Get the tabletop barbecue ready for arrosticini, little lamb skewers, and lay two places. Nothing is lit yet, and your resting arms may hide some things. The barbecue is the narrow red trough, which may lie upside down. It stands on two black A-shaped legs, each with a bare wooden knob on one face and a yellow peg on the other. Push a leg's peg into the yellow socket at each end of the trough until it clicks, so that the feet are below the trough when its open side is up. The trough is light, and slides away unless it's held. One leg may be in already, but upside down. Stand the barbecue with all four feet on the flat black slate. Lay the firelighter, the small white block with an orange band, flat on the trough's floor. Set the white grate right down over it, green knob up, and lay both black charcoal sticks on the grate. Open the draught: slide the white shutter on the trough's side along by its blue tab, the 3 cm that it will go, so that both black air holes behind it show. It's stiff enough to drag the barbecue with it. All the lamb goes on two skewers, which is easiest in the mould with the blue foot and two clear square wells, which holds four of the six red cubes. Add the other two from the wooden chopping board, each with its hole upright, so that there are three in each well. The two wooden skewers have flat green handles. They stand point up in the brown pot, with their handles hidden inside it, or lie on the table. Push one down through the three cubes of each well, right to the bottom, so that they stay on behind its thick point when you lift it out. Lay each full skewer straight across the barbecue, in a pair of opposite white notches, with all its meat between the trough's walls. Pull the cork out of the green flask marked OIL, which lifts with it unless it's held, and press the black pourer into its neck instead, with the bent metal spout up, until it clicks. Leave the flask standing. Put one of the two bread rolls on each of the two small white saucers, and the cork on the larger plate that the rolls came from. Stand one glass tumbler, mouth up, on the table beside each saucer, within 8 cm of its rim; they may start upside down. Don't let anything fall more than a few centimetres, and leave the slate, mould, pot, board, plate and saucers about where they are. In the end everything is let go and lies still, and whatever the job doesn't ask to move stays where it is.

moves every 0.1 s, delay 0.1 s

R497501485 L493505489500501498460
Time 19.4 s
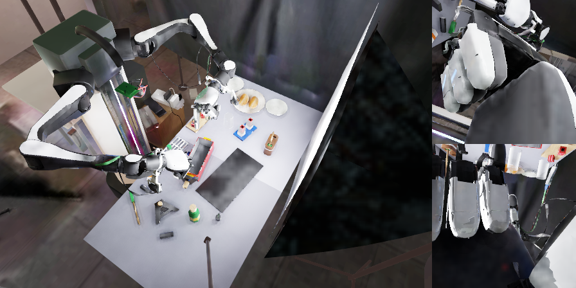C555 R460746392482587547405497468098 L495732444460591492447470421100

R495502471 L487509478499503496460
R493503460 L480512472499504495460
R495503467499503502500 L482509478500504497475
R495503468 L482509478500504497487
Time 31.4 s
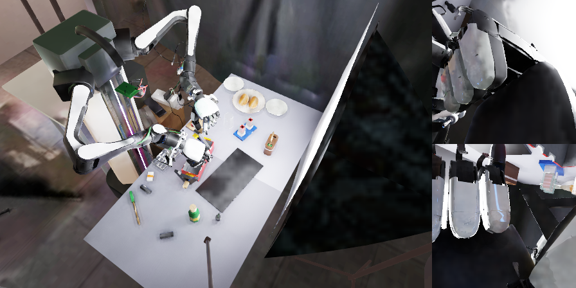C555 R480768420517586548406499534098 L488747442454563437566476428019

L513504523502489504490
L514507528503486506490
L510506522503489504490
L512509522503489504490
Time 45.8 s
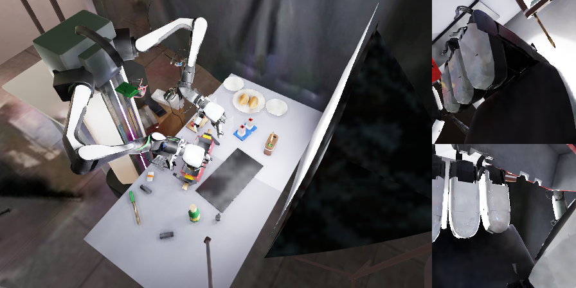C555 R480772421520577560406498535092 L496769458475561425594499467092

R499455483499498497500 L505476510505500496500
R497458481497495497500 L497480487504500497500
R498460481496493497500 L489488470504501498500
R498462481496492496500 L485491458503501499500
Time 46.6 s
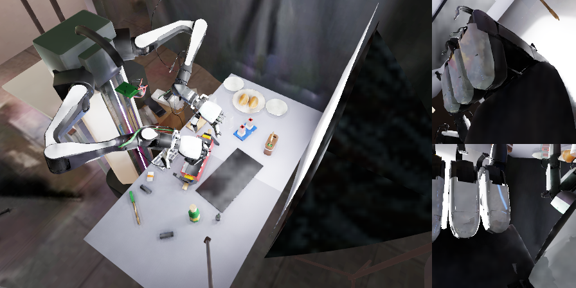C555 R479746412514582556402505517092 L494760449480574436594497466092

R501478488498496495500 L486498468502502500500
R500482488498496494500 L484507471504502501500
R500481489497494493500 L487515472508501500500
R499479487497493492500 L487519467508500500500
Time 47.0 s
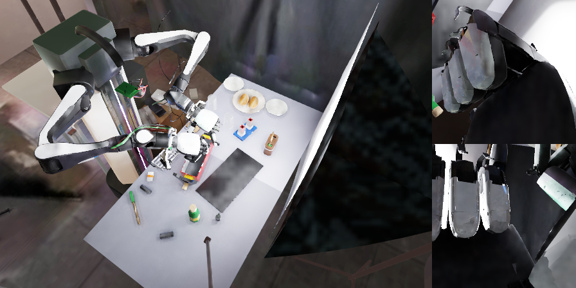C555 R479738409515583554401514506092 L490761438480579442594498465092

R500475486497492489500 L486512475504502501500
R499473485496490486500 L491504487
R499472484495490485500 L499501498
R498473483494490485500
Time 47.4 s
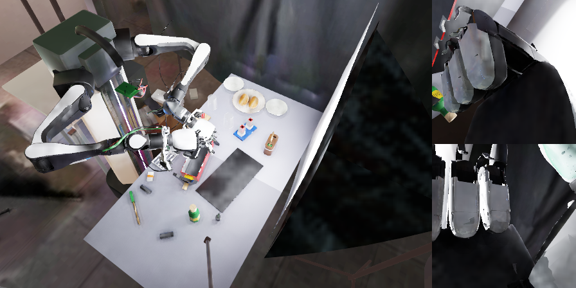C555 R479729406520583552405529490092 L486765431478582447593500463092

R498475486494491485500
R498478488495492485500
R498482492496493484500
R498485494496494484500
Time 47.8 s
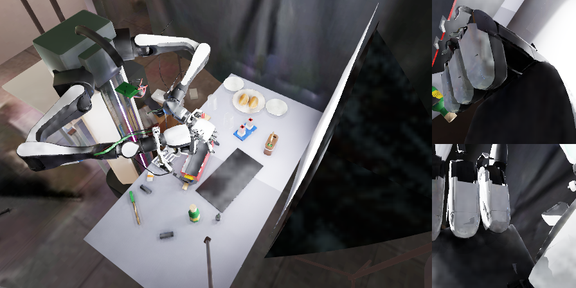C555 R479720403530583548414545475092 L486765431478582447593500463092

R498490498497495484500
R499491501497495483500
R499495505497496483500
R500496507497497483500
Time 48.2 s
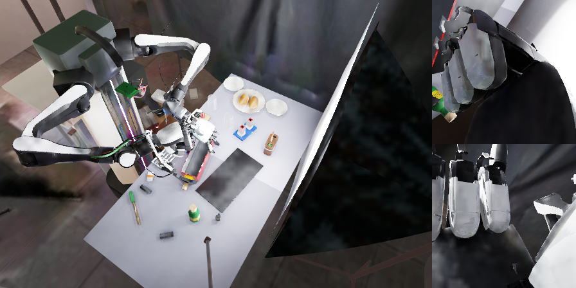C555 R480713402549575545433565464092 L486765431478582447593500463092

R499498510497497484500
R500498512497496483500
R500499513498496483500
R500500513498497482500
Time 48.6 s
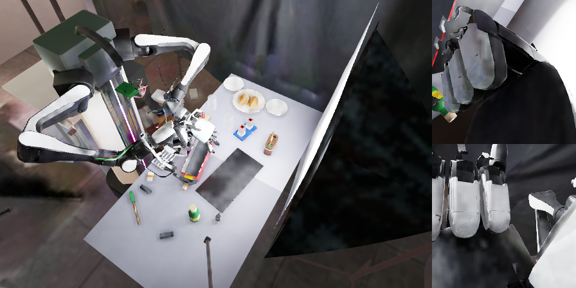C555 R480711404566563541453577457092 L486765431478582447593500463092

R500500513498498482500
R499501514499497483500
R500502511500498491500
R500503509500498491500
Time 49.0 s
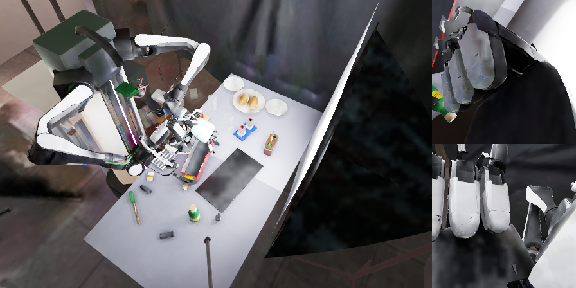C555 R480709408578547540473584454092 L486765431478582447593500463092

R500500508498499488500
R500501508499499489500
R500502509499499489500
R499501509499499487500
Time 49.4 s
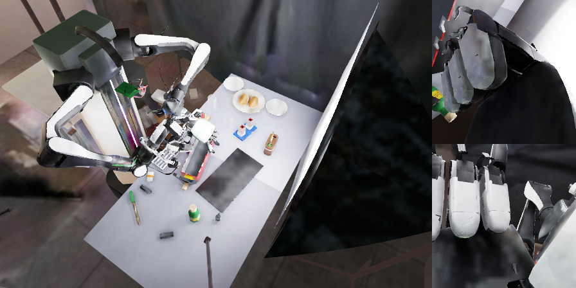C555 R480709410585535539487586451092 L486765431478582447593500463092

R499502508499498489500
R500503505500498495500
R501502502
hold
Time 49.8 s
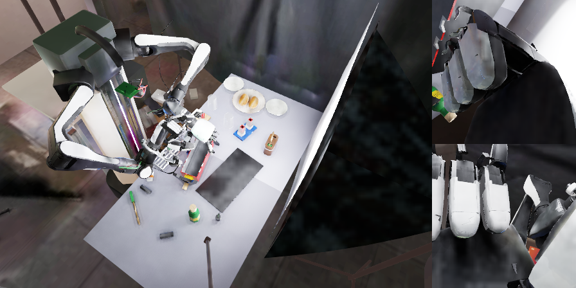C555 R479709412588526540498586450092 L486765431478582447593500463092

hold
hold
L498507496
L497512493
L496514492
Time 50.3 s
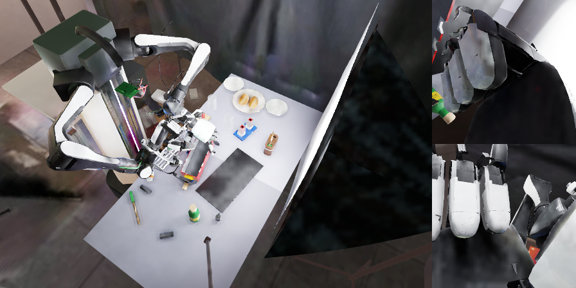C555 R480709413588525541498586450092 L487766430480582447593500464092

L495510494
L496508495
L498507495
L498508495
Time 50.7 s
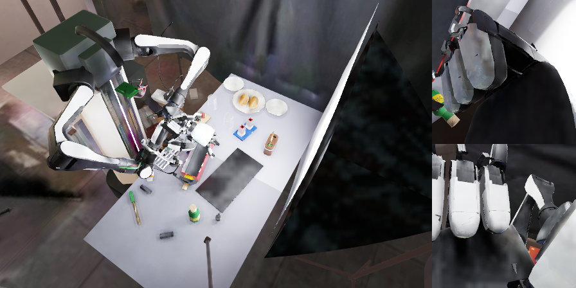C555 R480709413588525541498586450092 L486769428479582447593500464093

L498507495
L497507494
L497507494
L498506496
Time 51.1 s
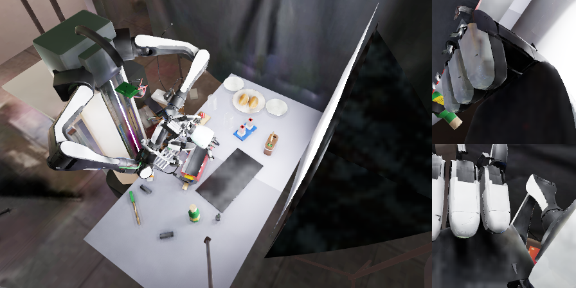C555 R480709413588525541498586450092 L485772427480582447593500464093

L498504498
L499503500
L499502500
L499502500
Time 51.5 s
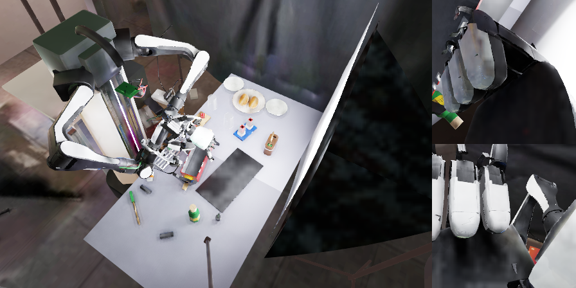C555 R480709413588525541498586450092 L485772426480582446593499464093

L499502500
L499502500
L499502501
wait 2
L499501501500500501460
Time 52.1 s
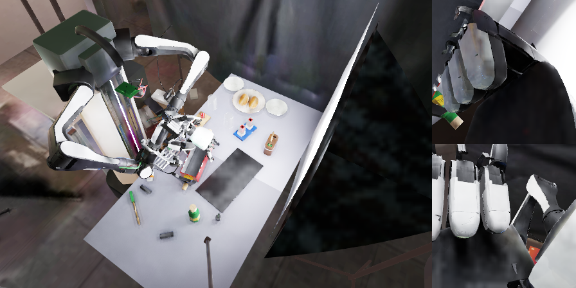C555 R480709413588525541498586450092 L485772426480582446593499464093

L499501500500500501460
L502501501501499500460
L503501502501499499460
L503501502501499499460
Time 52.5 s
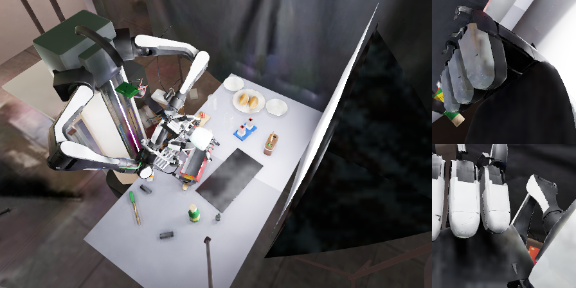C555 R480709413588525541498586450092 L484772425478581446593500463081

L503501502501499499460
L503501502
L503501501
L503501502
L503501502
L503501501
L503501501
L503501501
L503501502
L503501502
L503501502
L503501501
L502501501
L503501501
R500500500500500500460 L503486502
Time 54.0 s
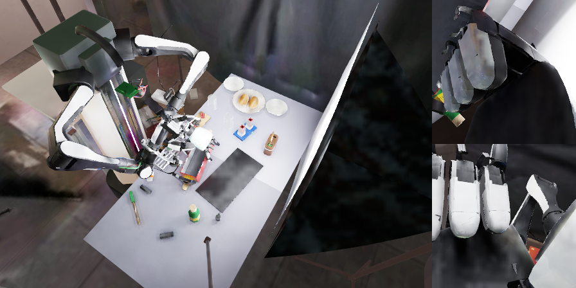C555 R480709413588525541498586450092 L484772425478581446593500463081

R500500500500500500460 L504471503
R500500500500500500462 L502474501
R500500500500500500478 L508473493492498502490
R500500500500500500490 L511473489488498505490
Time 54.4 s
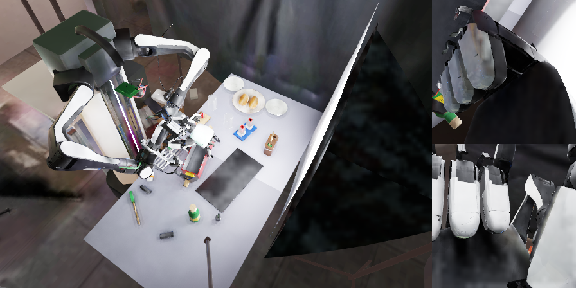C555 R480709413588525541498586450053 L485768427478583449594503465081

L521472486485496507490
L531472484483495507490
L531469484482496508490
L529465484483496508490
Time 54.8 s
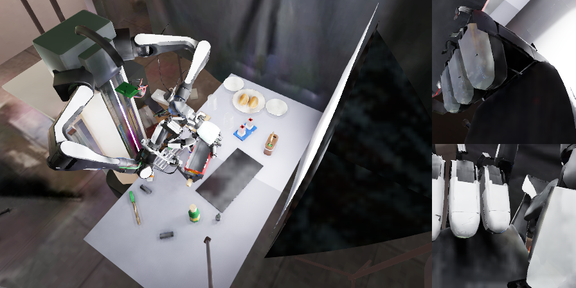C555 R480709413588525541498586450047 L490761422471569434594509467081

L520472488488497505490
L515469488488498504490
L512464486487499506490
L511461484486500506490
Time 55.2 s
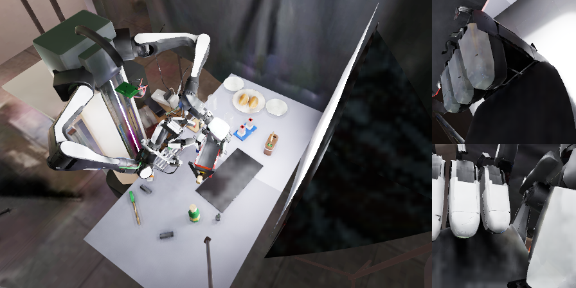C555 R480709412588525541498586450047 L498752419469556423595513471081

L511460482484500506490
L510460482483500507490
L507468486487501505490
L505475488486503504490
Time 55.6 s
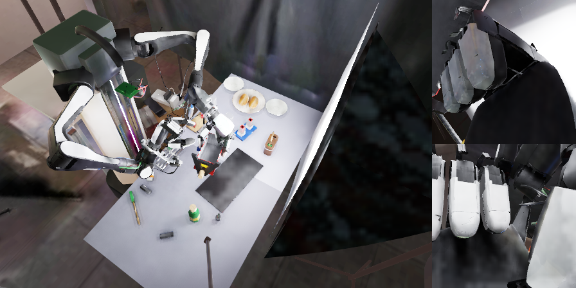C555 R480709412588525541498586450047 L501740413463538415593517468081

L503478487483504506490
L504484491482506507490
L505490497482507506490
L508498504485509507490
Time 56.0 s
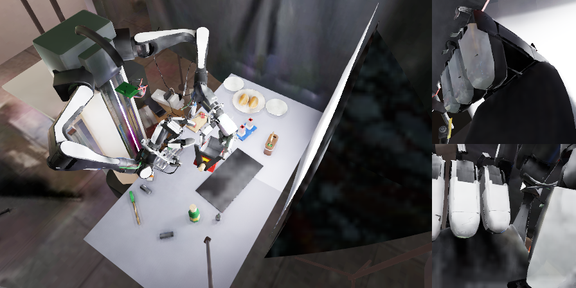C555 R480709412588525541498586450047 L502735408456514411589519459081

L510502508487511507490
L514501511490512510490
L516502514494513511490
R506502502 L515499515496512514490
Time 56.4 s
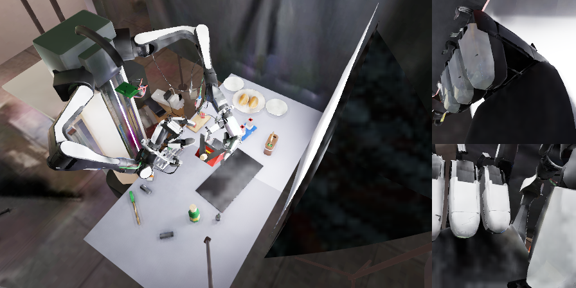C555 R480709412588525541498586450047 L505737411443494418579523443081

R512503504500501500500 L512500517499513514490
R516504507 L509494516500512516490
R516504508 L508493518503512514490
R510503506 L503490518506511513490
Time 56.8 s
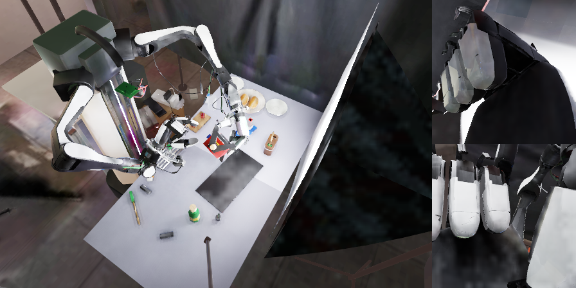C555 R484710414588526540497586449047 L511738420434481428563538432081

R504501503 L498486516508510514490
L494487516509510513490
L492488516509510513490
L491488518509509514490
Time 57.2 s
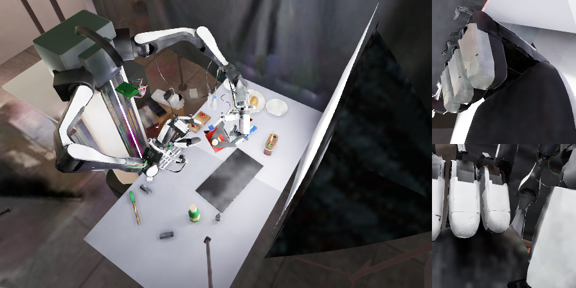C555 R485711415588526540497586449047 L510736427429477433547555431081

L491488519509508515490
L489490523509508516490
L488492525510508516490
L487493526509507515490
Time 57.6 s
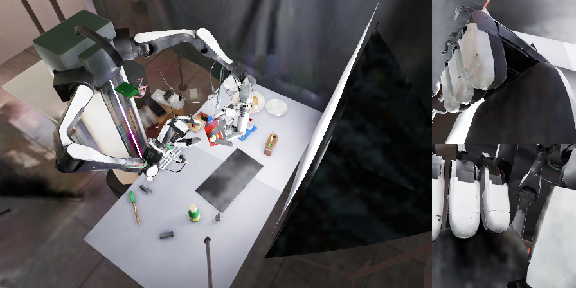C555 R485711415588526540497586449047 L506735438426473438524575438081

L488494523507505513490
L489494519505504511490
L490493515503503509490
L491492511502502507490
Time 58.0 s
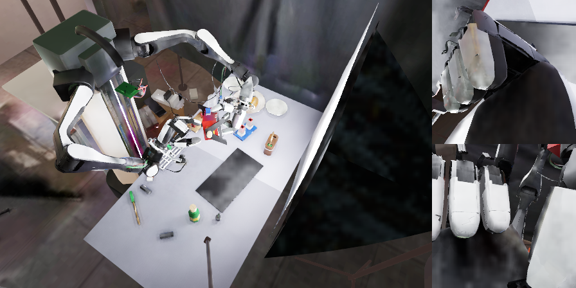C555 R485711415588526540497586449047 L502735446426469441509584446081

L493493508501502506490
L494493506501502505490
L494493505501502504490
L494493504500501504490
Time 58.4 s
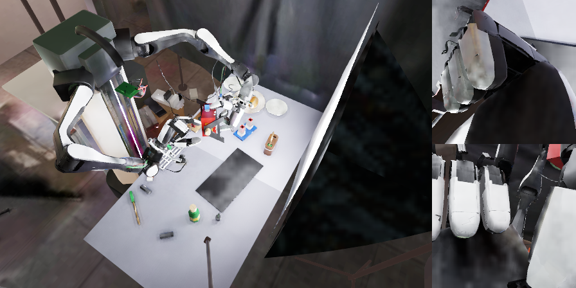C555 R485711415588526540497586449047 L500735452426467441501587450081

L494494503500501504490
L495494504500501504490
L495493503500501504490
L496493500499501503490
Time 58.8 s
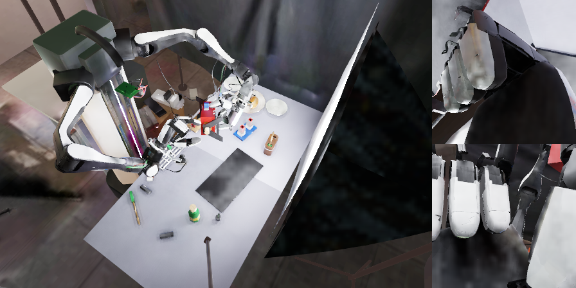C555 R485711415588526540497586449047 L499735454427466441497588452081

L498493498
L498493497
L497493497
L498493496
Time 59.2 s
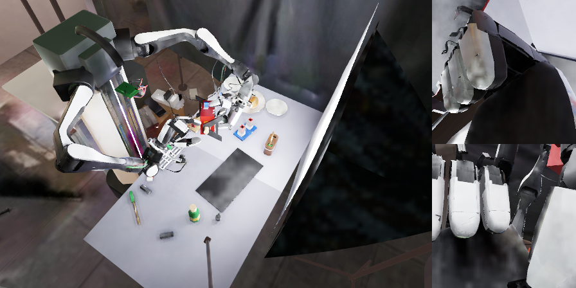C555 R485711415588526540497586449047 L498735455427465442496588453081

L498494496
L498495497
L499497499
hold
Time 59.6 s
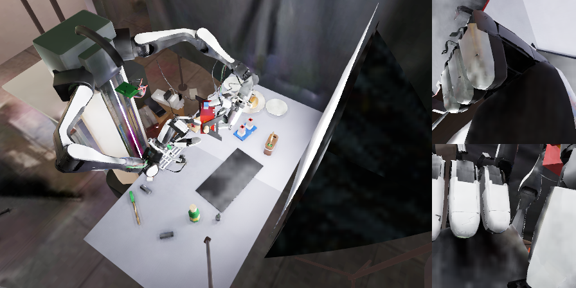C555 R485711415588526540497586449047 L498734454427464442495587452081

hold
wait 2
R506502503501499500500
R511504505
R512505506502498500500
